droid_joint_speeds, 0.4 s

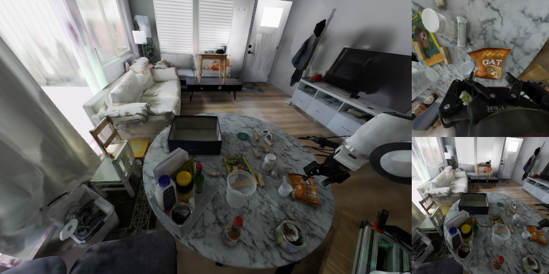R joints 19 -24 -62 -168 -22 156 -150, 308 -162 99, 14 12 -98, -76 -62 -18, 88. Camera 379 434 601, 57 -54 -63, -66 -75 5

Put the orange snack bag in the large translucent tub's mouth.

[0.87, 0.18, -0.82, 0.01, 0.07, 0.29, -0.02, 0.00]
